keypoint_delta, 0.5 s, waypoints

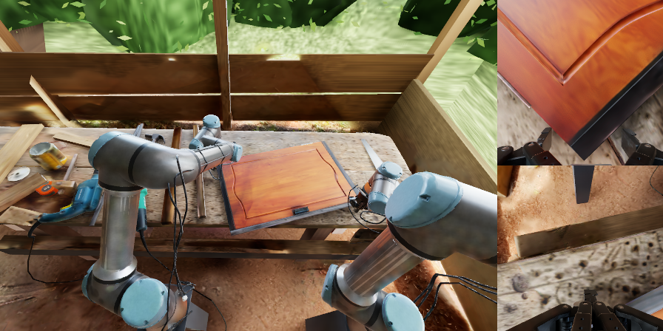R 535 920 474, 0 100 0, -98 0 22, 0. L -153 932 749, 0 100 -1, -50 0 -87, 87. Camera 939, 2 78 62, 100 -2 0

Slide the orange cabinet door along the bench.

R551503553495501500504501498 L523504412517500486483500511
